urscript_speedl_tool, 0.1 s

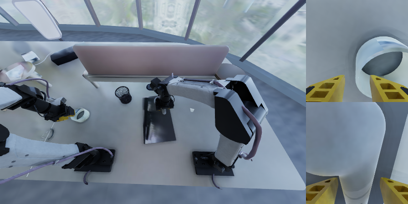R 71 542 229, 5 100 -3, 99 -4 12, 53. L -516 505 162, 1 100 1, 88 -1 48, 31. Camera 560, 0 89 45, 100 0 0

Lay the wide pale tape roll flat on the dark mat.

speedl(in_tool([0.010, 0.010, -0.117, 0.02, 0.03, -0.35]), a=5) # right
rq_move(108) # right
speedl(in_tool([0.000, -0.001, 0.048, 0.00, 0.00, 0.00]), a=5) # left
rq_move(168) # left
